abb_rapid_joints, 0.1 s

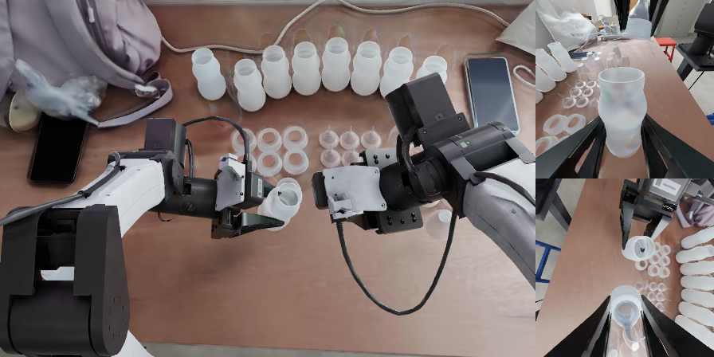R joints 24 87 69 -52 -27 -78, 271 -21 169, 9 54 -83, 94 22 24, 37. L joints 3 101 51 -37 65 89, 290 90 100, 7 -90 -42, -100 -6 -4, 45. Camera 3 9 839, 41 12 -91, 7 -99 -10
T_ROB_R: MoveAbsJ [24.5,86.6,69.0,-52.3,-27.4,-77.6], vmax, fine, tool0;
T_ROB_R: g_MoveTo 37.4;
T_ROB_L: MoveAbsJ [2.6,100.8,51.5,-37.3,65.1,89.0], vmax, fine, tool0;
T_ROB_L: g_MoveTo 44.9;

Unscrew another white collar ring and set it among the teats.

T_ROB_R: MoveAbsJ [27.1,85.4,63.9,-44.9,-17.0,-47.5], vmax, fine, tool0;
T_ROB_R: g_MoveTo 0.0;
T_ROB_L: MoveAbsJ [15.2,99.6,46.9,-28.5,68.5,82.9], vmax, fine, tool0;
T_ROB_L: g_MoveTo 0.0;
